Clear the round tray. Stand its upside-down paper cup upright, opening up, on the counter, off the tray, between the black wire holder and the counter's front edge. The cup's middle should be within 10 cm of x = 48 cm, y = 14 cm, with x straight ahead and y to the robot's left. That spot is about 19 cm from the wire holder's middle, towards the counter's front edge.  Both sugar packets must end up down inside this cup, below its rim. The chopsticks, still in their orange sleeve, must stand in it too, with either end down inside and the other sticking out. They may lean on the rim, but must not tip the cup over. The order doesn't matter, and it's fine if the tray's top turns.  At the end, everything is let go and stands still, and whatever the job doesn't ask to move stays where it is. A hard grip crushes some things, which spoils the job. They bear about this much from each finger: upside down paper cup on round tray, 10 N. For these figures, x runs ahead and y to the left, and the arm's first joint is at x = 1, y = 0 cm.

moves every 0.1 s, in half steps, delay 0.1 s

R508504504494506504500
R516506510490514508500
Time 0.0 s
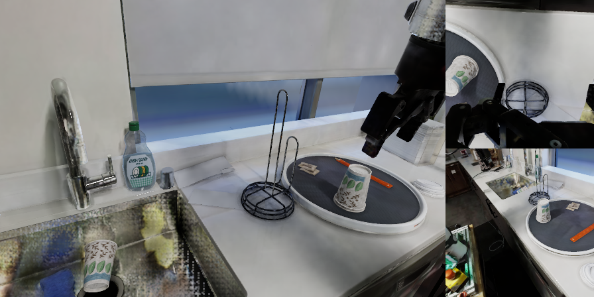C526 R572543342501597523412512453085e654467241

R537518523475534521500
R555528534461552531500
R573542550445570544500
R584550560435580552500
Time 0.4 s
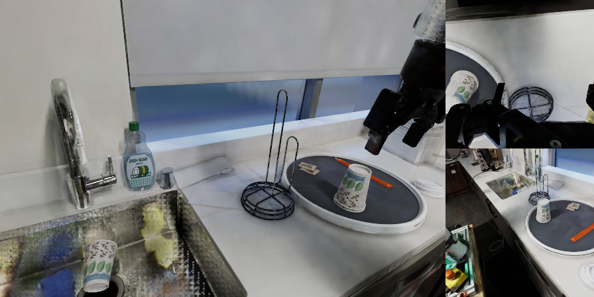C526 R579546347491599510404494471085e654466244

R584558564432586558500
R580562564430590560500
R574564564432590562500
R570564564432590562500
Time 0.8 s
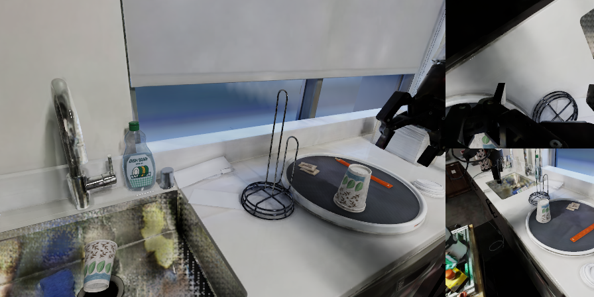C526 R592556357459591488410463523085e654464254

R568566566436588564500
R568566570438588566500
R568570574442588570500
R572574580444590570500
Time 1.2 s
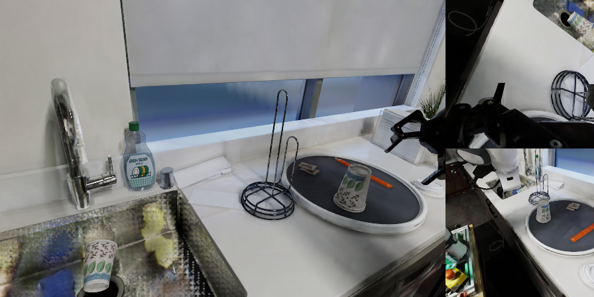C526 R603566366426567490448453571085e653462269

R574582584448590571500
R577590590452592569500
R577602594454594569500
R577616598456594567500
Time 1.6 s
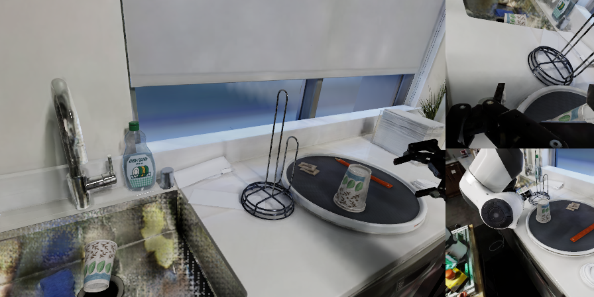C526 R614578378409537519506467594085e651465290

R567622590462586561500
R556626584466578557500
R538602563475558543500
R523578547483542532500
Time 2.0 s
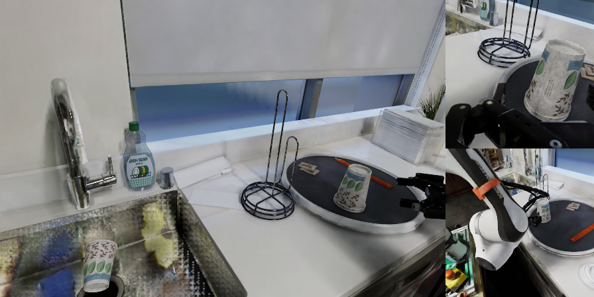C526 R622593389415520549548490587085e649472310

R513540532491524518500
R509510528498512512500
R509492524500506508500
R509484522502504506500
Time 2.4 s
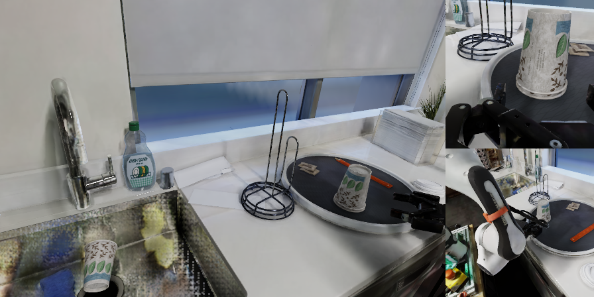C526 R623602391420516558559500581085e647479321

R507484518502504506500
R506486516500504506500
R504488512500502506500
R502492508
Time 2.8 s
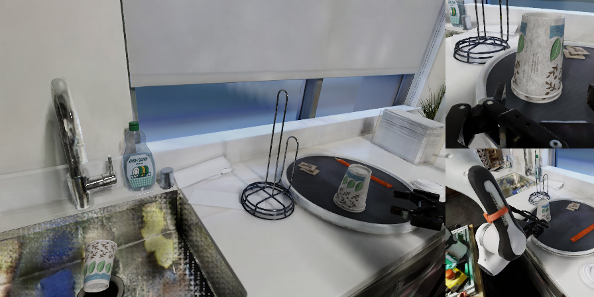C526 R624601393421514559560500580085e648479321

R500496504
hold
hold
hold
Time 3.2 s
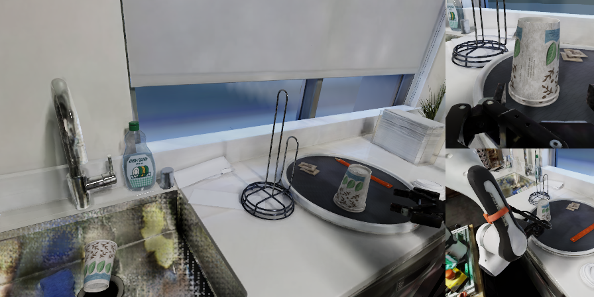C526 R624600394421513559560501580085e648480321

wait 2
R492502506
R482502513
R459502531
R435502546
R416506560
R402512569496498494500
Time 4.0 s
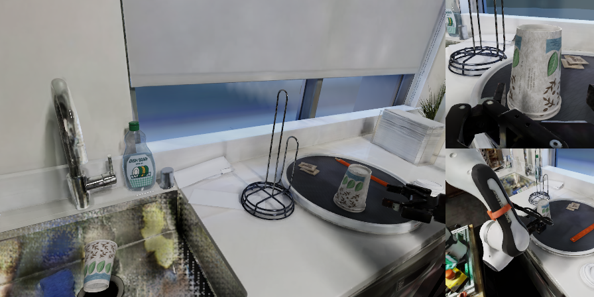C526 R617598399421510560561501579085e646480321

R412514563496498494500
R425516554496498494500
R453516537496500494500
R477518527496502494500
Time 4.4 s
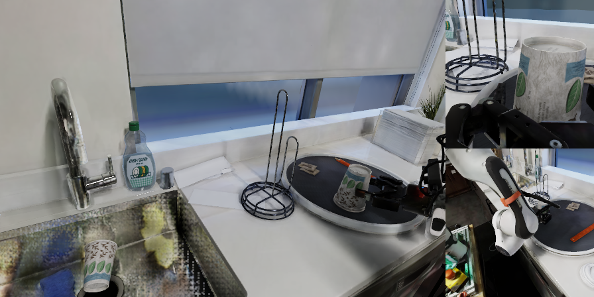C526 R604598407420510559560502580085e641481323

R492518514496502492500
R500516508496502492500
R500514504498500492500
R500512504498500494500
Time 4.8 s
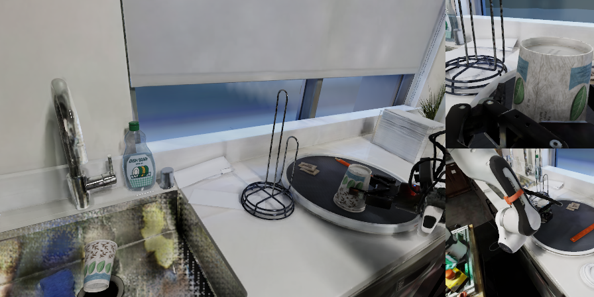C526 R603599409420511560560502580085e640482323

R498512504498500494500
R498512502498500494500
R498510502498500494500
R498508502
R498504500
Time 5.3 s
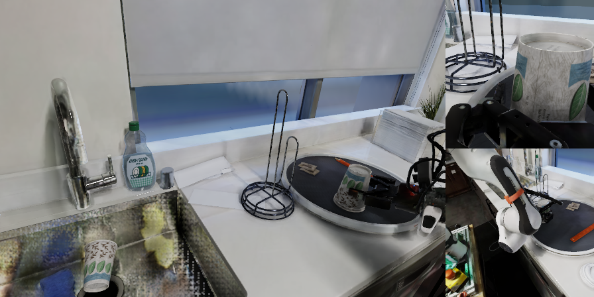C526 R603600409421513560560501580085e640482323

hold
hold
hold
R504498500
hold
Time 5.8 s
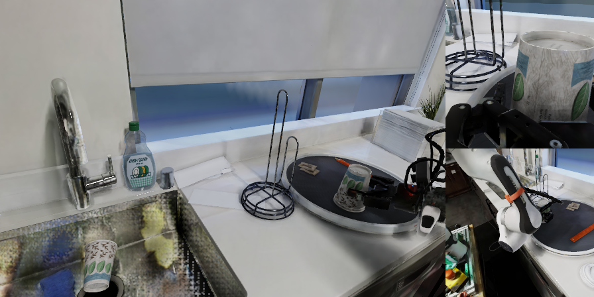C526 R603600409421514560560501580085e639482323

hold
hold
hold
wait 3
R500498500500500500489
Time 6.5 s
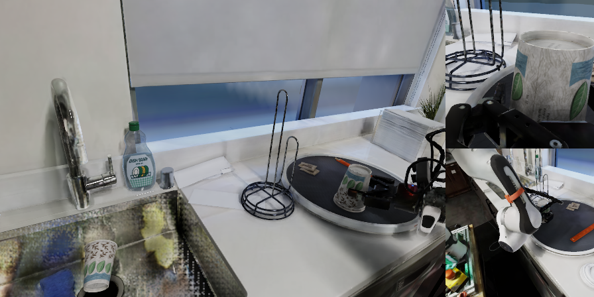C526 R603600409421514560560501580085e639482323

R500498500500500500489
R500498498500500500491
hold
R500492498
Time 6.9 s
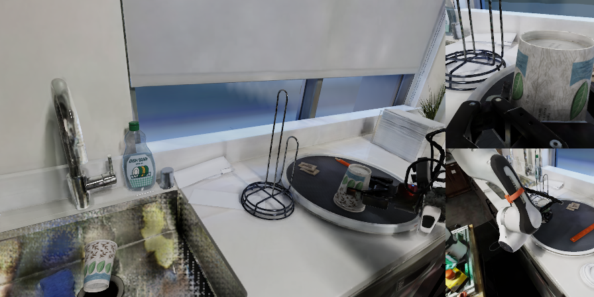C526 R603600409421514560560501580074e639482323

R500484498
R500464498
R500444498
R500428496
R500420490
R500430484
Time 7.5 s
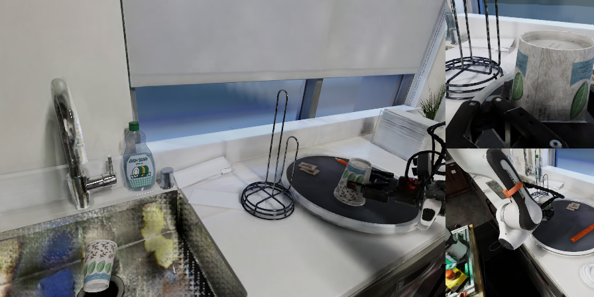C526 R603593412421513561561500579074e640478319

R499446480
R499468478
R499484478
R499494480
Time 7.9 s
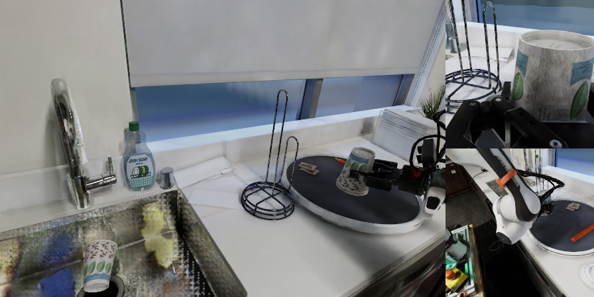C526 R603587412422512561562500579074e641475314

R499498482
R500498484
R500496484
R500494488
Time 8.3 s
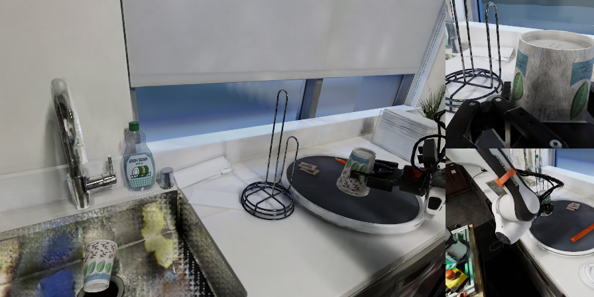C526 R603587411421513560561500579074e641474313

R502494492
R502496494
hold
hold
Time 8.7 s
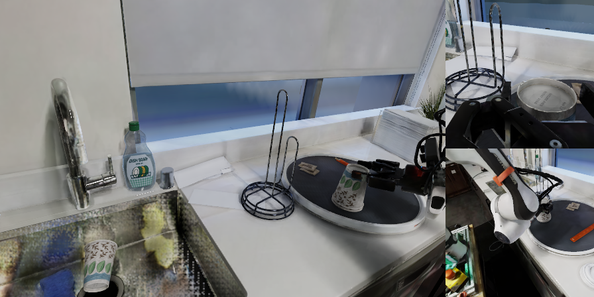C526 R603586409421514560560501580074e642473312

hold
hold
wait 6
R500502504500500500511
R500502504500500500511
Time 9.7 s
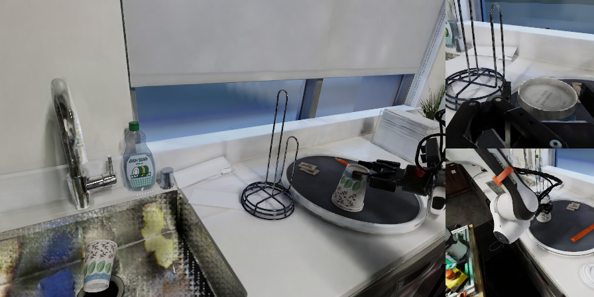C526 R603586409421514560560501580075e642473312

R498508504500500500509
R498514504
R496534504
R494550506
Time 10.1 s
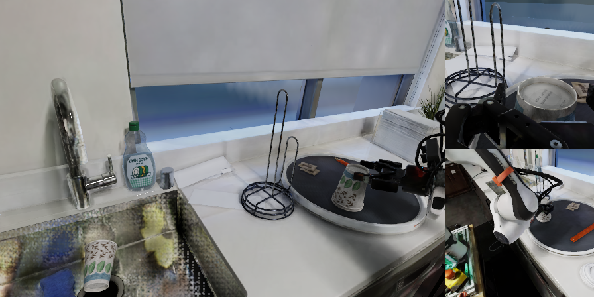C526 R603587409421514560560501580085e642474312

R492564508
R490570512
R490562516506500504500
R493552518506502504500
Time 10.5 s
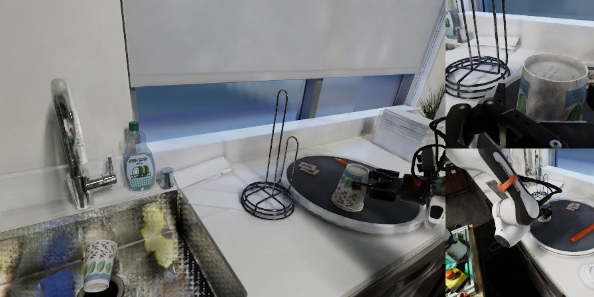C526 R603595407421517558560502580085e641477317

R495536520506502504500
R497522520508504504500
R497508520508504504500
R497502518508504504500
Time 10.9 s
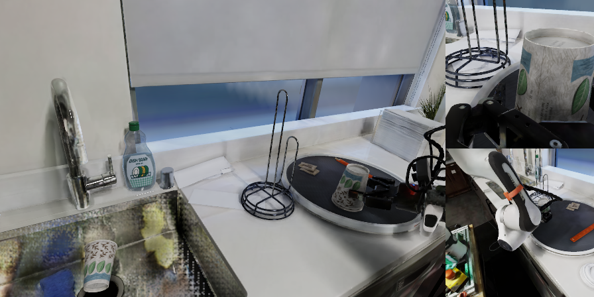C526 R602601408420517558559503581085e640481322

R496498516508504504500
R496498514508504504500
R496498514508502502500
R496500510506502502500
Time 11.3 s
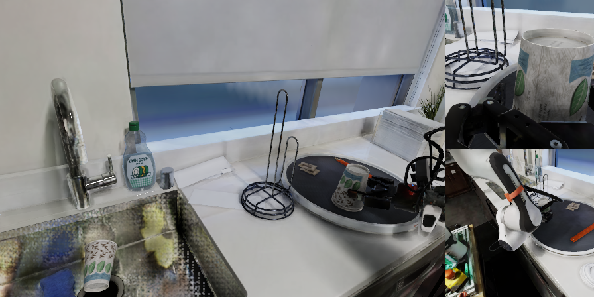C526 R602600409421515559560502580085e639481323

R498502508
R498502504
hold
hold
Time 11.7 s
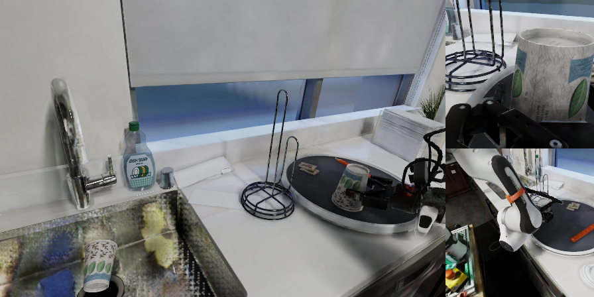C526 R602601410421513560560501580085e639482324

hold
hold
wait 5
R500498498500500500488
R500498500500500500488
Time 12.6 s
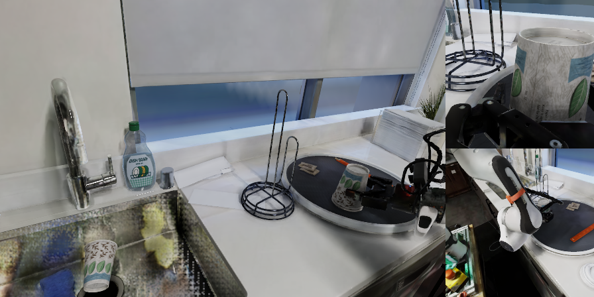C526 R602601410421513560560501580084e639482324

R500498498500500500491
hold
R502490498
R502484498
R502464498
R502444498
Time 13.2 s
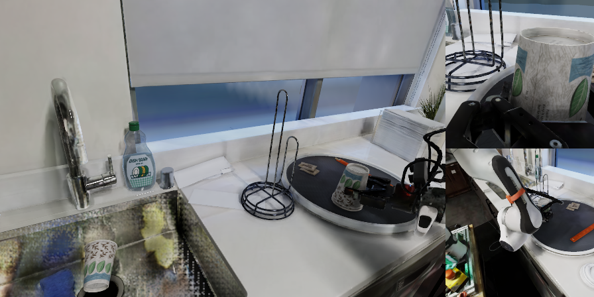C526 R601600410421513560560501580074e639482323

R502430496
R504424490
R504438484494500498500
R501452480492498496500
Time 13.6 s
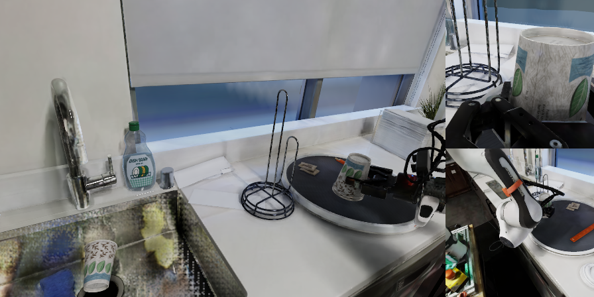C526 R602591412421510561561499579074e640478319

R501474480492498496500
R499488480492496496500
R499500482492496498500
R497504482492496498500
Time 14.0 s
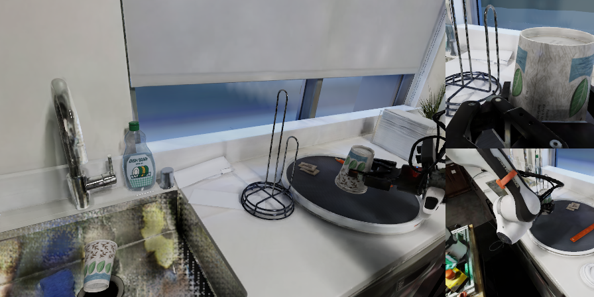C526 R602586412422511561561499579074e641475314

R500506484492498498500
R500504486494498498500
R500502488494498498500
R500498492
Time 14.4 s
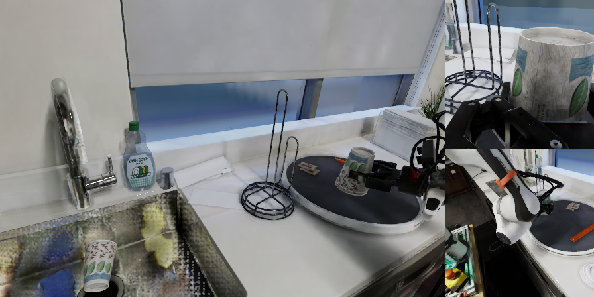C526 R602587410421512560561501579074e641474314

R500496496
hold
hold
hold
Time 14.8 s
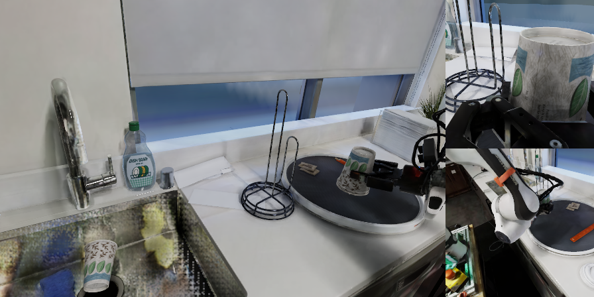C526 R602586410421513560560502580074e642474313

hold
hold
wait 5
R496498498494502506500
R490494494486504512500
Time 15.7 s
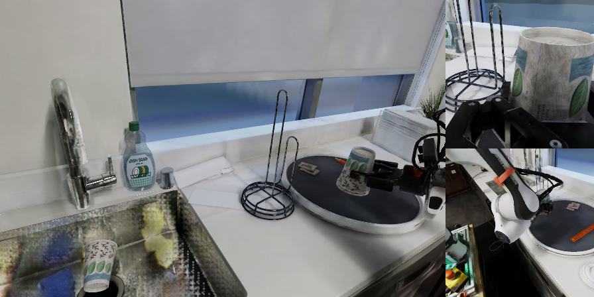C526 R602586410421513560560502580074e641474312

R475484479465508531500
R463472467447510548500
R452462447430516566500
R448456431418518578500
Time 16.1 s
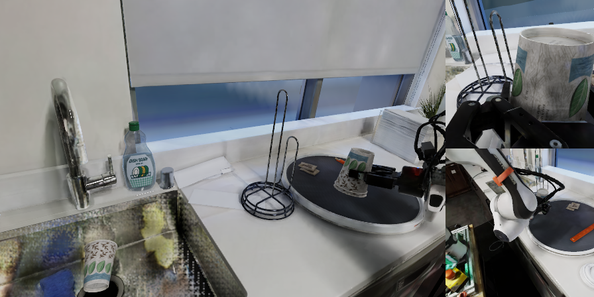C526 R597586406420512559559532574074e641472310

R448460417408520587500
R449464407407520591500
R453468403407518595500
R457472401407516595500
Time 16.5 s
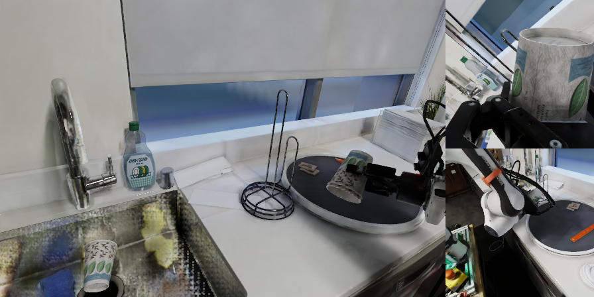C526 R590583396421509560543578546074e641470305

R461478403407514597500
R461482405407512597500
R461488407407510597500
R461494407407508597500
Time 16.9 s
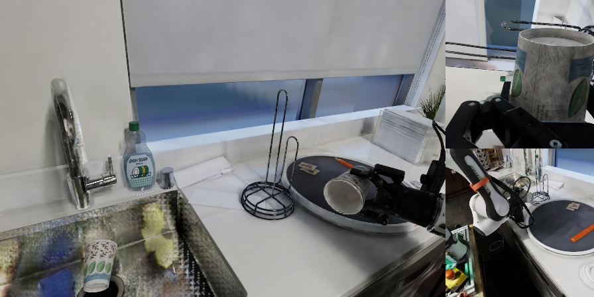C526 R582583379421502562495599490074e639468301

R463500409409506597500
R464508413409504597500
R466522419409502597500
R466536425409500595500
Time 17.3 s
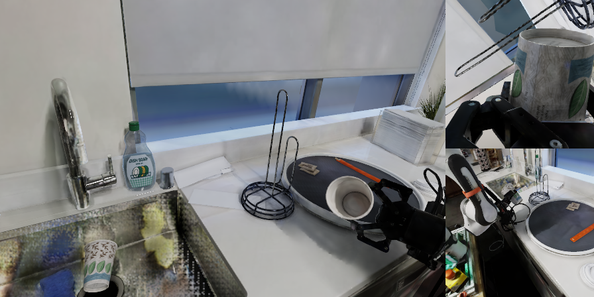C526 R576583366422496562457576451074e637469303

R466556437413500590500
R467572451418500584500
R473588473438502568500e511638676
R480598495453504551500e533656677
